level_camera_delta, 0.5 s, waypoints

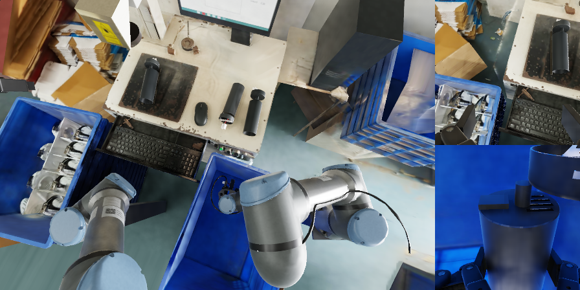R 156 1130 -13, 38 92 10, 26 -21 94, 62. L -528 454 275, 0 87 49, 100 1 -2, 88. Camera 868, 0 97 24, 100 0 0

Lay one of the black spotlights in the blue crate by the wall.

R511615513500510499460
